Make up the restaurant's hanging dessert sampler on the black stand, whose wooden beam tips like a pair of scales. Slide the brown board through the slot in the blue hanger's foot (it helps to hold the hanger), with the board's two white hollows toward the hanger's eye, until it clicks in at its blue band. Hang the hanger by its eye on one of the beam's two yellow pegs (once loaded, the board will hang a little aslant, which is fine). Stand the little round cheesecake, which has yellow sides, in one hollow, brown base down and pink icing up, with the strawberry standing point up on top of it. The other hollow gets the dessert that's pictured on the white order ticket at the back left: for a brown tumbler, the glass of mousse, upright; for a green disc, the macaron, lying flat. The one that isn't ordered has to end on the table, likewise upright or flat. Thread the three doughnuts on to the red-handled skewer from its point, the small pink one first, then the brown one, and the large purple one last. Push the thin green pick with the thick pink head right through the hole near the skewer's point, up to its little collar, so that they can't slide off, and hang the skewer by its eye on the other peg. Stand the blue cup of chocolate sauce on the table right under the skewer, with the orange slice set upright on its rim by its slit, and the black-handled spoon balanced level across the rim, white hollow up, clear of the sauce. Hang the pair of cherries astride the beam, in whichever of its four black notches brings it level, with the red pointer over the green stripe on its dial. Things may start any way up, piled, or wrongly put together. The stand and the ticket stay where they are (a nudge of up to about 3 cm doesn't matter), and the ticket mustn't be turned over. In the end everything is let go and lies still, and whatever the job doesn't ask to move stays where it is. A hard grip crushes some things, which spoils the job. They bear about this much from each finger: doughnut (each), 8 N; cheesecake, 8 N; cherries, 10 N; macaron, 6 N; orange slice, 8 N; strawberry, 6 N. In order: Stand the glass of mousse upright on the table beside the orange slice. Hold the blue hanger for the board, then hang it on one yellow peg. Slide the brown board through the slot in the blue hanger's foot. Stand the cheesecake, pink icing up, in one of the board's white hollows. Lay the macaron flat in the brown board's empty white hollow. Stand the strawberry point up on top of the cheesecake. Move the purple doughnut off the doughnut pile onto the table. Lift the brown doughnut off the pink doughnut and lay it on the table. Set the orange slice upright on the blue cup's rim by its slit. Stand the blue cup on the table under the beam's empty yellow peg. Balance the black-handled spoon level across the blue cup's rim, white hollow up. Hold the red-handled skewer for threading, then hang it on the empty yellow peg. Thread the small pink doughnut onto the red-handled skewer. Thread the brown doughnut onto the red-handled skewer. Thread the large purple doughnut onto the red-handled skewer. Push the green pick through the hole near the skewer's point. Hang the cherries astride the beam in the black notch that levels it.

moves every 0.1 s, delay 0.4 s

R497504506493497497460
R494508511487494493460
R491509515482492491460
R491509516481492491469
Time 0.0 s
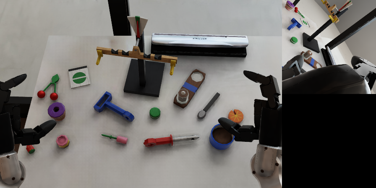C559 R535640335428514568536424554095e548639257 L437638332580504560462426556096e428641255

R490510515481492491480
R489511514481492491490
R487511513480492491500
R487511513480492491500
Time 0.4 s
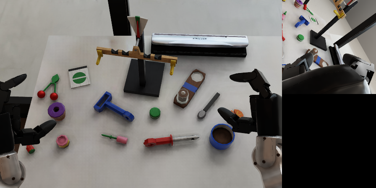C559 R533643338425530559525431568055e550637260 L437638332580504560462426556096e428641255

R486511512480492491500
R486512511481492491500
R487514511480493490500
R488514511480493490500
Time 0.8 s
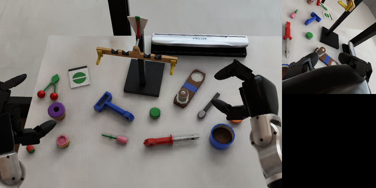C559 R528647343424550541510447584041e552634267 L437638332580504560462426556096e428641255

R495510507487496492500
R495509506488496493500
R493507506489496494500
R492505509489496494500
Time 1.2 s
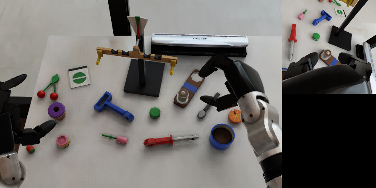C559 R522651347426565519496468595041e551631276 L437638332580504560462426556096e428641255

R496504505493498496500
R497503505494498496500
R496502505494497496500
R495501507494497496500
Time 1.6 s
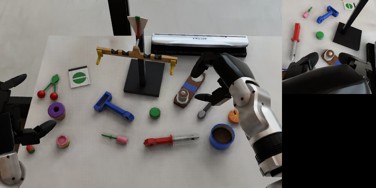C559 R519654349431572504488483598041e549628283 L437638332580504560462426556096e428641255

R496502506494497496500
R495502506494497496500
R496501506496498497500
R498499504
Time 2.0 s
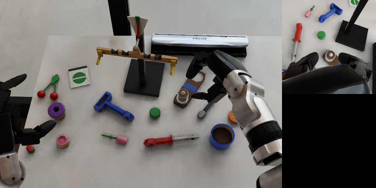C559 R517656351435576494484494599040e546626288 L437638332580504560462426556096e428641255

R500497503
R500495503
R500495503
R500495503
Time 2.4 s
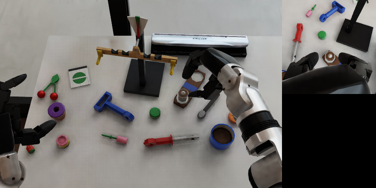C559 R516658352437577487481501598040e543624291 L437638332580504560462426556096e428641255

R500496503
R500497502
R500498501
hold
hold
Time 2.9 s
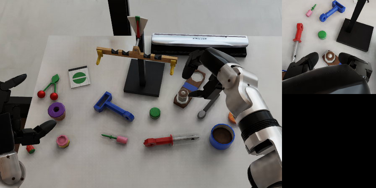C559 R516657352438577487481501598040e543624291 L437638332580504560462426556096e428641255

hold
hold
R498509500
R496516500
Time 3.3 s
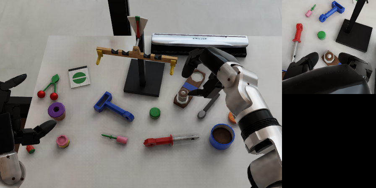C559 R516657352438577487481501598040e543624291 L437638332580504560462426556096e428641255

R496520500
R496518499
R496515498
R496512499
R496511499
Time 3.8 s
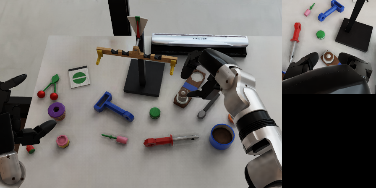C559 R515660352438577488481500598040e542625291 L437638332580504560462426556096e428641255

R496511498
R496509499
R496509499
R497507499
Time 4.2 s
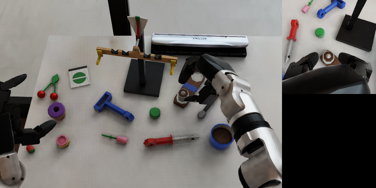C559 R514664352438577488482500598040e540626292 L437638332580504560462426556096e428641255

R497504499
R497502499
R497501499
R497501499
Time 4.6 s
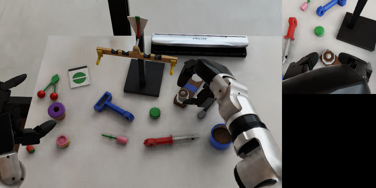C559 R514667352438577488482501598040e538626292 L437638332580504560462426556096e428641255

R497501499
R498501500
hold
hold
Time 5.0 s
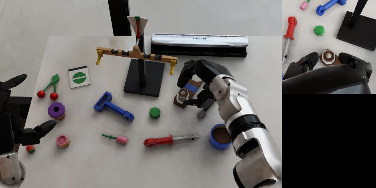C559 R514667352438577488482501598040e538626292 L437638332580504560462426556096e428641255

hold
hold
R500500500499500500470
R500500500499500500470
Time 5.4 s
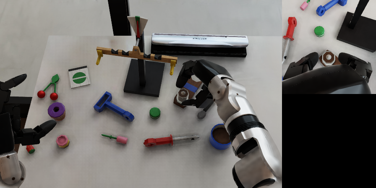C559 R513668352438577488481501598040e538626292 L437638332580504560462426556096e428641255

R500500500499500500480
R500500499500500500488
R500501499500500500488
R500500499500500500488
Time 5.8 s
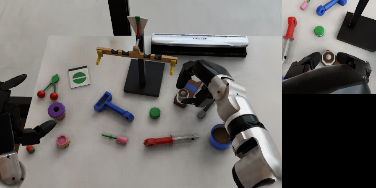C559 R513668352438577487481501598028e538626292 L437638332580504560462426556096e428641255

hold
hold
hold
hold
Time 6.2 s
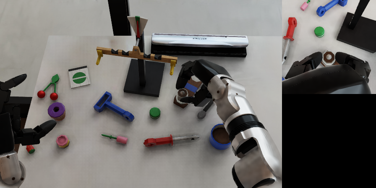C559 R513667352438577487481501598025e538626292 L437638332580504560462426556096e428641255

R502488500
R502476501
R514472502500503501490
R524475504500506501490
R534481504500512501490
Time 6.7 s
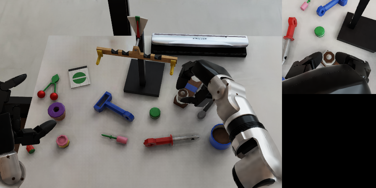C559 R513667352438578487481501598025e538626292 L437638332580504560462426556096e428641255

R536484505501516502490
R525489504501513502490
R526493505501514502490
R533497506501517501490
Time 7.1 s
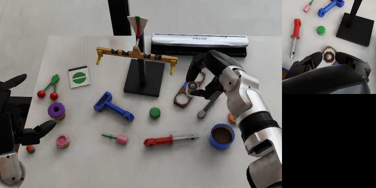C559 R520659352439578490486502599025e543624291 L437638332580504560462426556096e428641255

R529499504501515501490
R529502504500516500490
R531505504500519500490
R533508504500523500490
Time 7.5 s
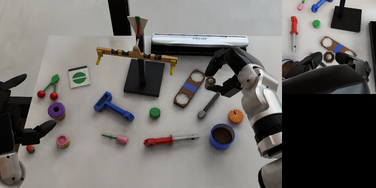C559 R530657353437578500502502600025e547624288 L437638332580504559462426556096e428641255

R531512502500524500490
R526513501500522500490
R522512501500519500490
R518510501500516500490
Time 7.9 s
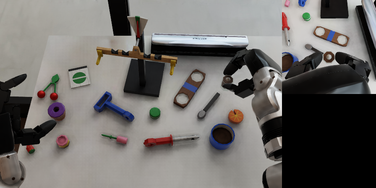C559 R540658355439578513522502597025e548624287 L437638332580504559462426556096e428641255

R512511500500510500490
R506510500500504500490
R502509501
R501508501
